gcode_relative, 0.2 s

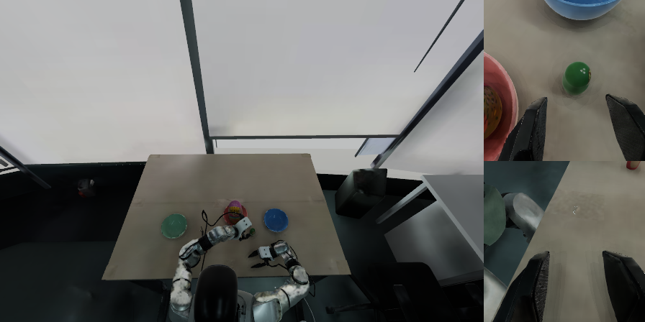R 202 -117 32, -24 88 -41, 97 25 -1, 42. L 335 -98 83, 35 -61 -72, -86 -51 2, 46. Camera -46 -45 1077, 65 -2 -76, -1 -100 2

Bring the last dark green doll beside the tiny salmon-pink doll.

T1 G91 G1 X0.0 Y0.0 Z0.0 A0.0 B0.0 C0.0 S42.6
T2 G91 G1 X-0.5 Y0.7 Z-1.5 A0.1 B0.1 C0.0 S47.5
